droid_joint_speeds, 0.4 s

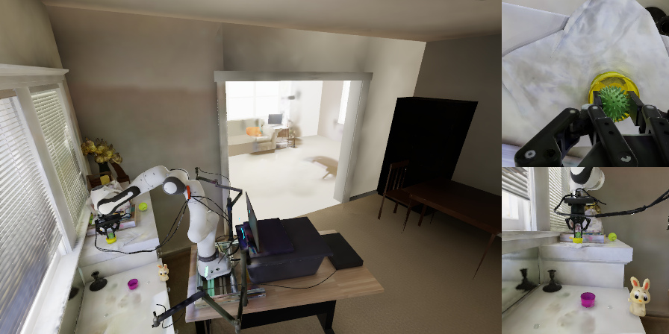R joints -30 12 20 -107 -5 119 55, 595 -127 52, 0 0 -100, 89 45 0, 33. Camera -70 1235 1011, -16 -91 -37, -98 18 0

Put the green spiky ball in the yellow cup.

[0.00, 0.00, 0.00, 0.01, 0.00, -0.01, 0.00, 0.61]
